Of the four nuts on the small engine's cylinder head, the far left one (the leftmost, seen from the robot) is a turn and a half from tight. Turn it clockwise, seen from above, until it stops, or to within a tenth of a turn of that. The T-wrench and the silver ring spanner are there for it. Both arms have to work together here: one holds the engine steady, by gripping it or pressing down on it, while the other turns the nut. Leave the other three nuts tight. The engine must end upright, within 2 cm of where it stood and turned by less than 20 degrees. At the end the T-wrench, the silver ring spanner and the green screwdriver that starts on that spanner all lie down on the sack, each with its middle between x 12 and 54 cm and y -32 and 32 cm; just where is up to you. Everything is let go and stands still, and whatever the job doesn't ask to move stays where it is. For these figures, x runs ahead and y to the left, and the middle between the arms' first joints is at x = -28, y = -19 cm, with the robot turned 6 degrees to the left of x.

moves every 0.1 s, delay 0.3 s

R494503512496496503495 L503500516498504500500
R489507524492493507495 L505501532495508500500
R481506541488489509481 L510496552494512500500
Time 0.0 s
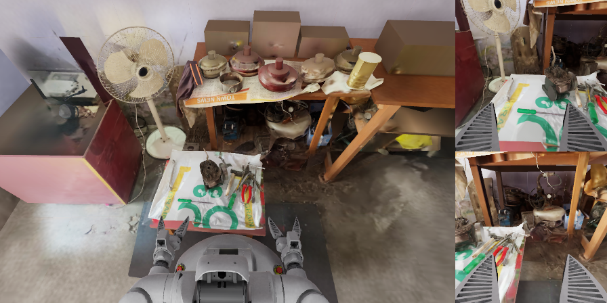C552 R560770358500537593600501499116e540723200 L430769360500536593600499500119e425721199

R476507552485487510484 L513494565494515501500
R472508564482486510478e571602661 L514490573494517502500e443574624
R470509572478485510484e622563686 L512490576493517503500e439545635
R480506557482486504493e611533650 L504488551497511503500e460518588
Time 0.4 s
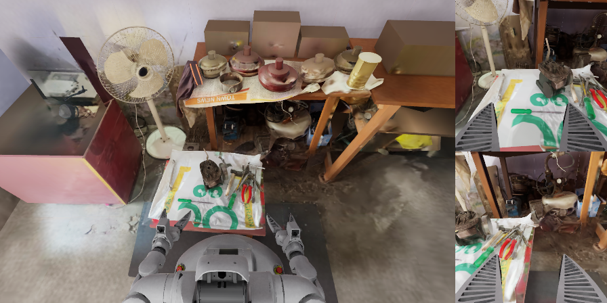C552 R555776367486551585599512509097e548743216 L433772375514546587599498486119e415739218

R482509565477484500484e611509669 L500487550498510504500
R483511576472484498484e611482684 L508497557493513503500
R486516586469486495479e602457691 L506494568493515505500
R497520595466490491486e583436695 L501490571494515506500
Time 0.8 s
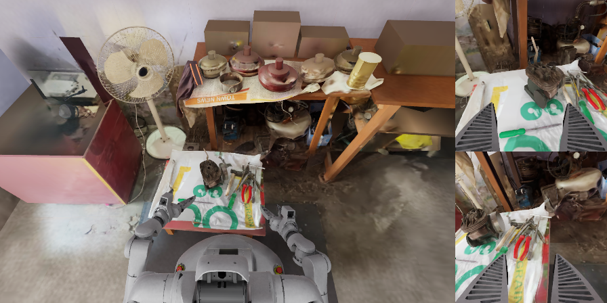C552 R544782381472558576595528513072e566759248 L438772397529554579594498467119e397751259

R517526600465499486481e557422685 L496488554497510505500
R534531604466507482487e529412669 L491485539500505504500
R545538601470518480487e508411643 L497491519500503502500
R549542597473526479493e485416623 L496492509e492487505
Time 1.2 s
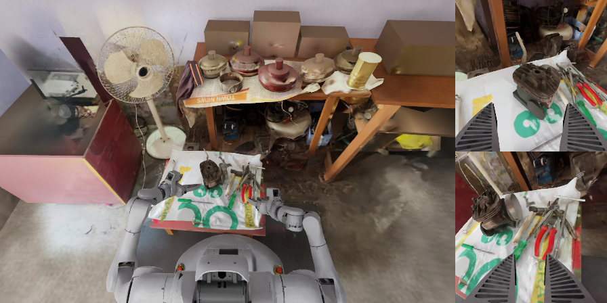C552 R524791398457574552590536523044e582756286 L442772420541564565586498449119e384740289

R553530582481527482500e481432589 L499497503e493490499
R548516564489524485500e482449560 L497499502
R531493544499514492500e490471530 L498499501
R508486520502504499500
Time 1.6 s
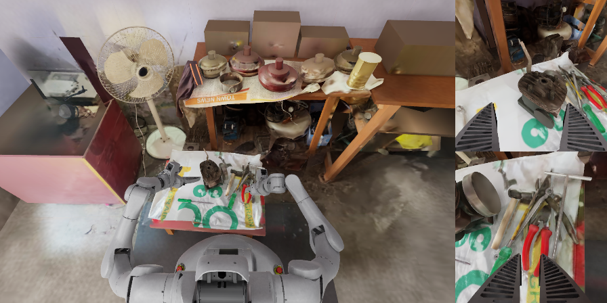C552 R528810418477593529597525499032e583740320 L442770424542565564584499446119e381732297

R501496504
R500498502
R498498501
R498498500
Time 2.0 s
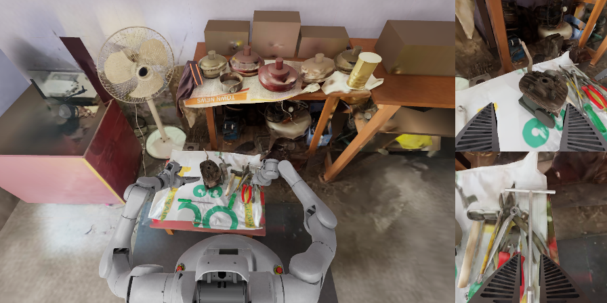C552 R536809428487595530598517487032e580730331 L442770424541565564584499446119e380731297

hold
hold
hold
hold
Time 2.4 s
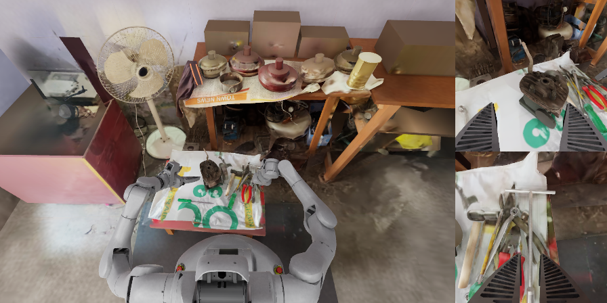C552 R536809429487594530598518487032e580730331 L442770425541565564584499446119e380731297

R500506503500500500490
R499512505501499499490
R500515505500499499495
R499516504e499494505
R500513504e501493504
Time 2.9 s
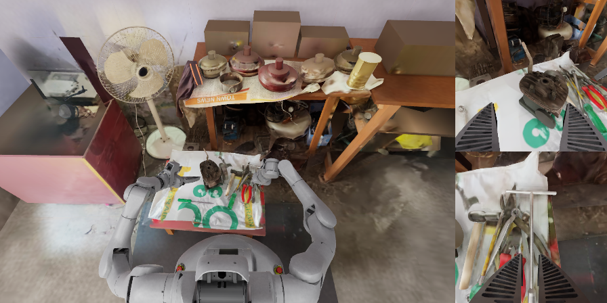C552 R536810430487594531598518488023e579730332 L442770425541565564584499446119e380731297

R503504509
R502506506
R500509503
R500510503
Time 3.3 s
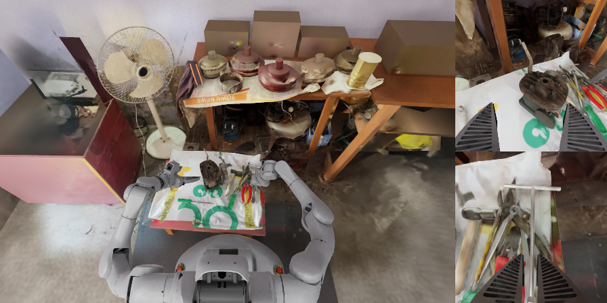C552 R535815431486594530598518488023e578729333 L442770425541565564584499446119e380731297

R501510503
R501509503e500497502
R500508502e501497502
R501501505
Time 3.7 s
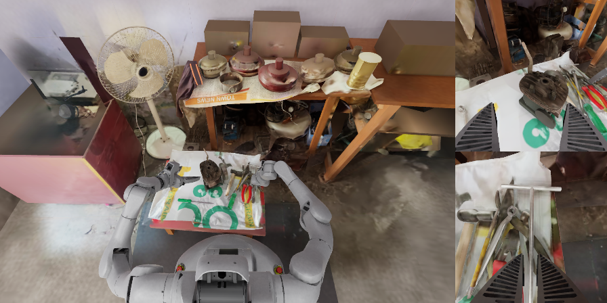C552 R535818432486594530598518488023e576729334 L442770425541565564584499446119e380731297

R501503502
R501503501501500499478
R502503500501500499478
R502503499500500500494
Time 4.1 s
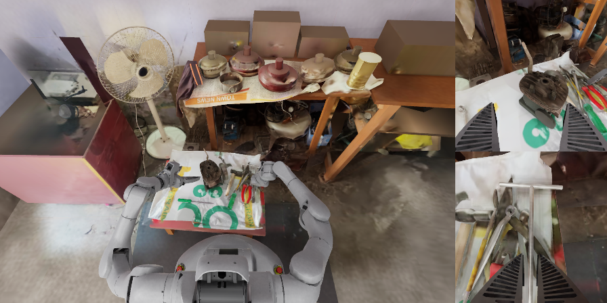C552 R534820433486594530598518488023e576728335 L442770425541565564584499446119e380731297

R503503499500500499494
R502503499500500499494
R503503499
R502503500
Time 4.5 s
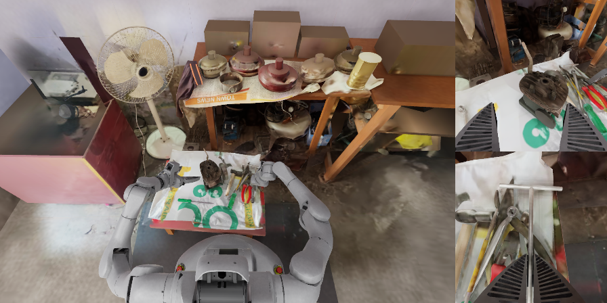C552 R534820434486594531598518488007e576728334 L442770425541565564584499446119e380731297

R502502499
R503502499
R502502499
R502502499
R502502499
R502502499
R502502499
R502502499
R502502499
R502502499
R502502499
R501494500
R500485500
R499471501
R497460503
R498473503
R498489503
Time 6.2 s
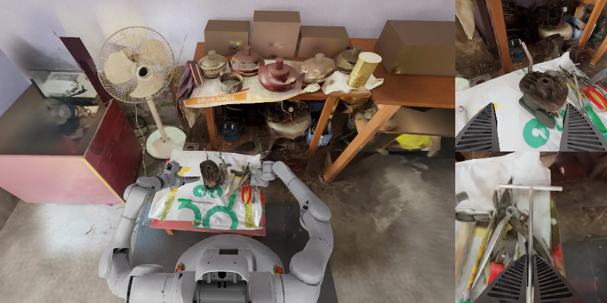C552 R535816433488595530598517488007e577727335 L442770425541565564584499446119e380731297

R498496502
R498496502
R498496501e504497500
R497496501e504497500
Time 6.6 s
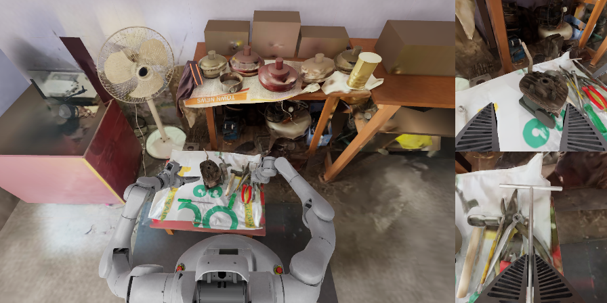C552 R535810433488594530598517488007e579725335 L442770425541565564584499446119e380731297

R498496502
R499498501
R499499500
hold
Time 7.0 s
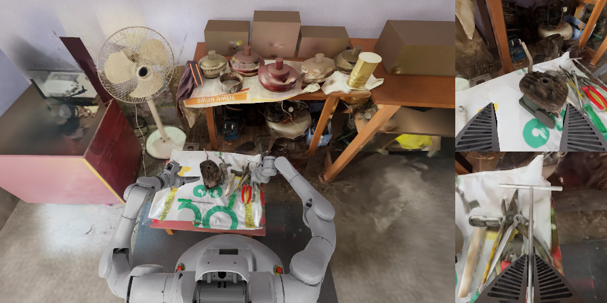C552 R535809433487594531598517488007e579724336 L442770425541565564584499446119e380731297

hold
hold
hold
R498488500506495501494
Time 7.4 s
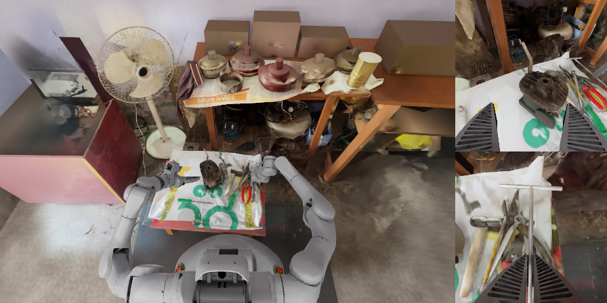C552 R534809433487594531598517488007e580724335 L442770425541565564584499446119e380731297

R497476501511491502494
R499465501516488502494
R498457500519485502494
R497455498520485502494
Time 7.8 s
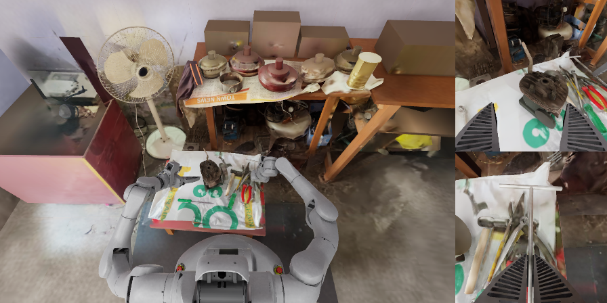C552 R532803434483591537598520497007e586724332 L442770425541565564584499446119e380731297

R497456499521486501494
R494456499522486502494
R491457498522487502494
R488459499522488503494
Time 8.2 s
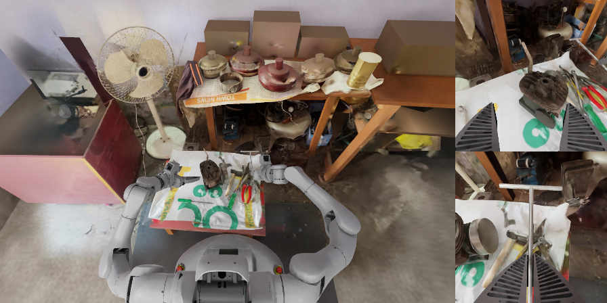C552 R529784435469576558595520525007e601722320 L442770425541565564584499446119e380731297

R484459499522488504494
R480461500522490504494
R475462500523491506494e503515477
R465466500523491509494e493527484
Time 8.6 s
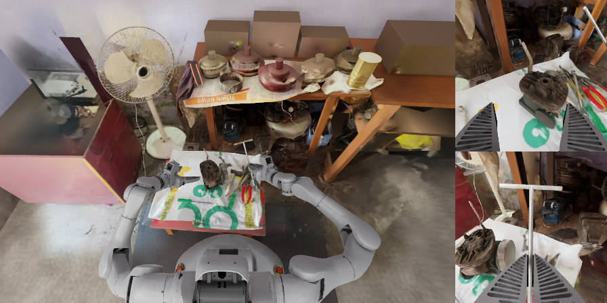C552 R522765436453552571587512548007e610721307 L442770425541565564584499446119e380731297

R456478497521491510494
R447483499518492512494
R440487501516493514494
R436490502514493514494
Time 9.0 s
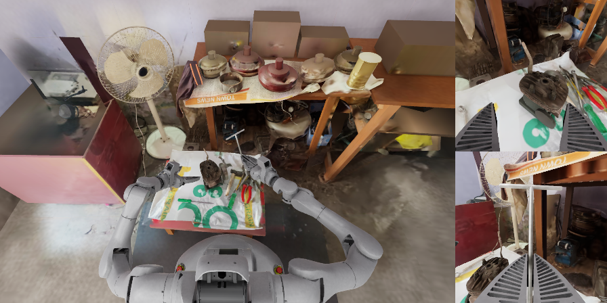C552 R509748437440520577579500562007e608729302 L442770425541565564584499446119e380731297

R435490503513494514494e435547512
R436492506511495513494e428541513
R435498506508496512494
R436504509505497507494
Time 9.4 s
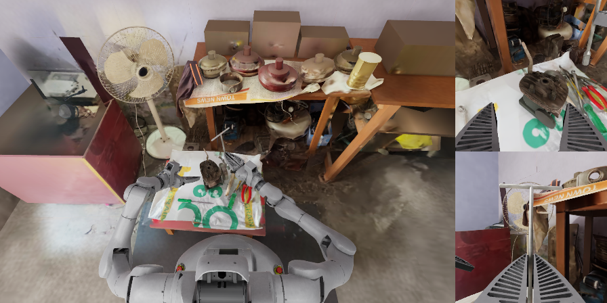C552 R484743438431491572572498569007e590744306 L442770425541565564584499446119e380731297

R437508512502499503494
R458508509
R477508504e468502503
R492506502e482502500
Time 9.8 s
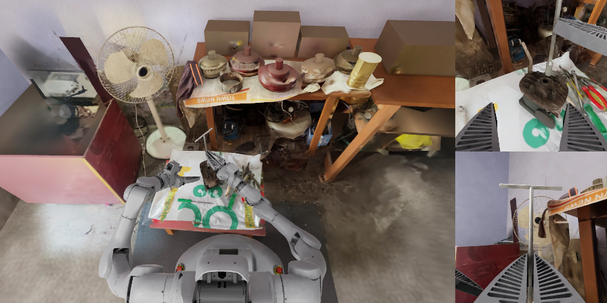C552 R459746442429480568569500572007e566754311 L442770425541565564584499446119e380731297

R497503500
hold
hold
hold
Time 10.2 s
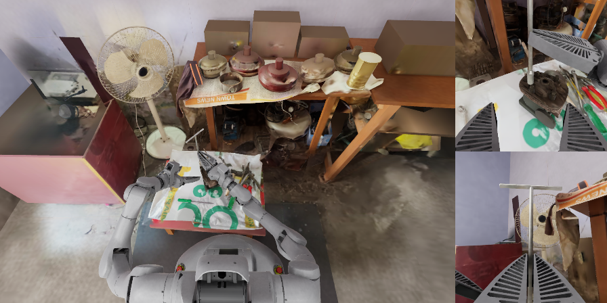C552 R453748443429479568569501572007e555754313 L442770425541565564584499446119e380731297

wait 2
L502503496500494493492
L504507492499489486492
L514518481497486477482
L516520479497483472486
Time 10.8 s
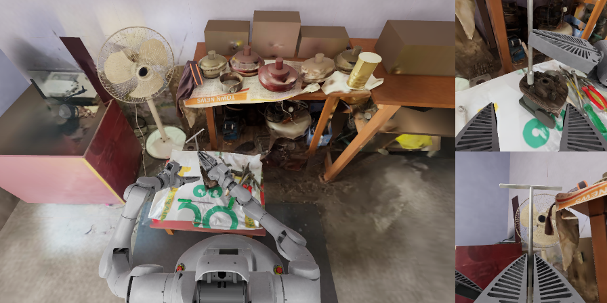C552 R453748443430479568569501572007e555754313 L440769426541562567586498450115e384736293

L519524478496483469482e550548452
L519523480496484468488e549536452
L513521485496484469483
L514521486496485467488
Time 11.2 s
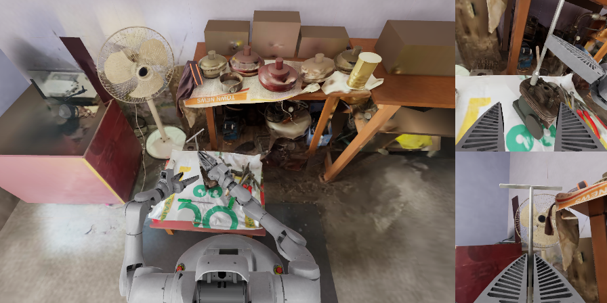C552 R453748443430479568569501572007e555754313 L445773420545549575589464471089e399753280

L514520489497487466484e545513465
L514520492497488466489e538507471
L510522496497490467487
L512520499497492466492
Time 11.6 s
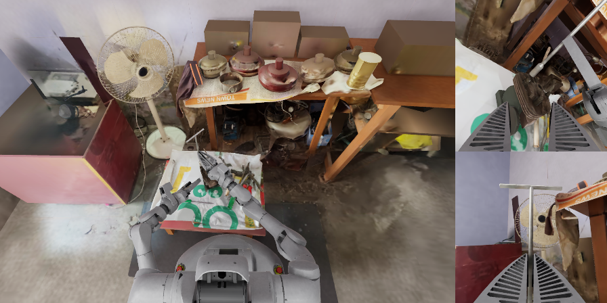C552 R453748443430479568569501572007e555754313 L450780415547530583567426489065e418763265

L513520506497494465491
L516519513498495465494
L512513515499497475500
L509508513500499484500e492501515
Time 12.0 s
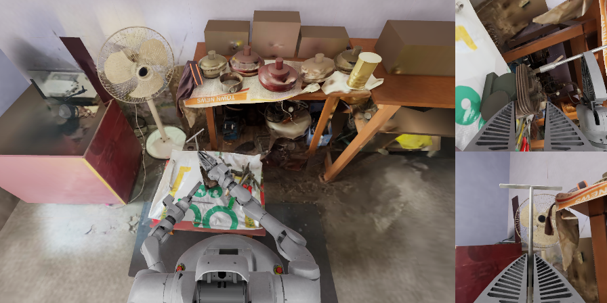C552 R453748443430479568569501572007e555754313 L454788415547511588525403499049e429765260

L503501508501499492500e489500507
L498503502
hold
hold
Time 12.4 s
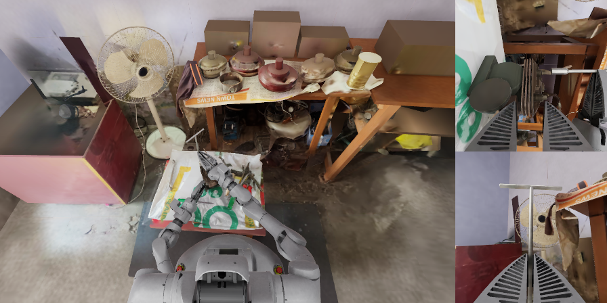C552 R453748443430479568569501572007e555754313 L458792420546500589499400500046e432766265

hold
R502505500
R504510500
R503510500
R501506500
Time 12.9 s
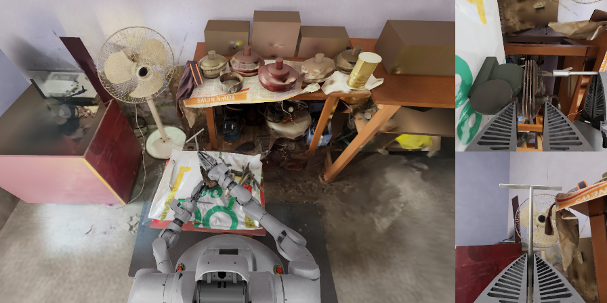C552 R454749443430478568569500572007e555754313 L457792420545499589499400500046e431766265

R500502500
hold
hold
hold
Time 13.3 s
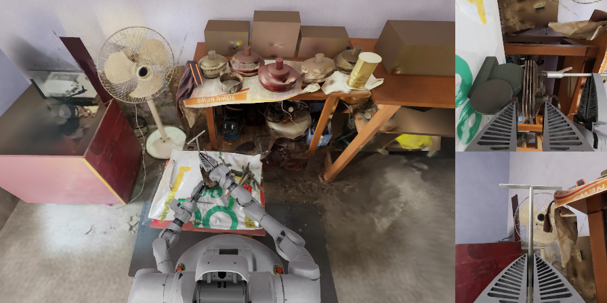C552 R455752443430479568569500572007e554755313 L457792420545499589499400500046e431766265

R499501500
R498502500
R499503500
R499503499
R499504500
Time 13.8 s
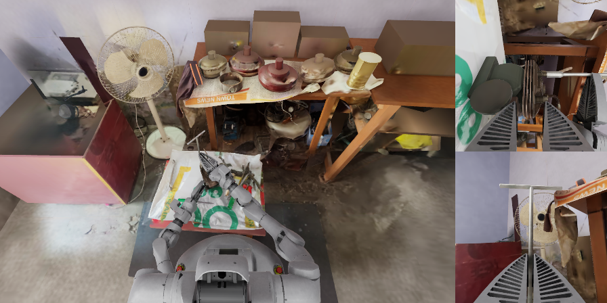C552 R454752443430479568569501572007e553755313 L457792420545499589499400500046e431766265

R499506500
R499507500
R499509500
R499509500
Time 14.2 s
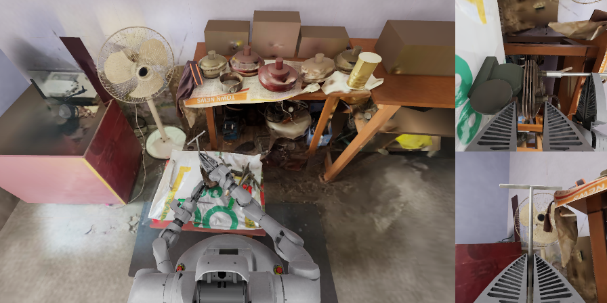C552 R454752443430477568569501572007e552755313 L457792420545499589499400500046e431766265

R499508500
R500505500
R500504500
R499504500
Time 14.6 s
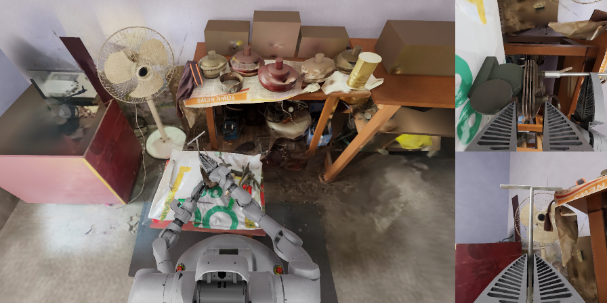C552 R454753443430478568569501572007e551755313 L457792420545499589499400500046e431766265

R500504500
R500503500
hold
hold
hold
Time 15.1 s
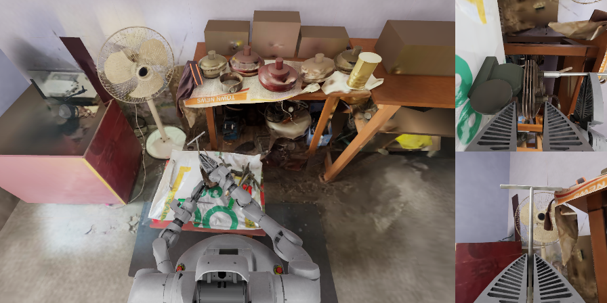C552 R454754443430478568569501572007e551755313 L457792420545499589499400500046e431766266

hold
R500500500 L502501507
R499500500 L505502513499501501500
L505500513
L505500510
L504501507e493499505
L502501506e491499504
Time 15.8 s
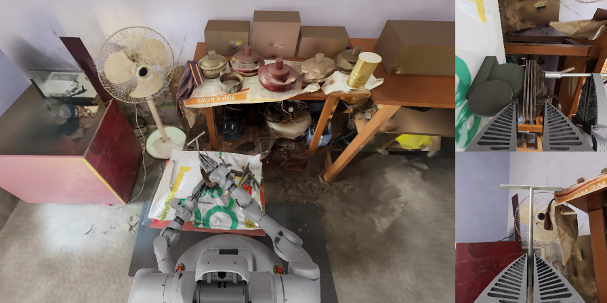C552 R454754443430478568569501572007e551755313 L459792423546500589499400501046e430766268

L497502503500500501460
L499502501500500500460
L500499501500500500475
L500498501500500500477
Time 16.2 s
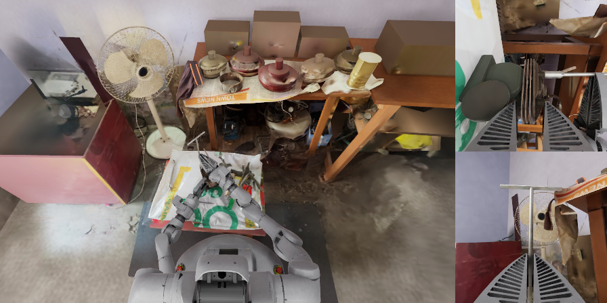C552 R454754443430478568569501572007e551755313 L460793425546501589499400501025e429766270

L500498501500500500477
L500498501501500500477
L500498501
L500498501
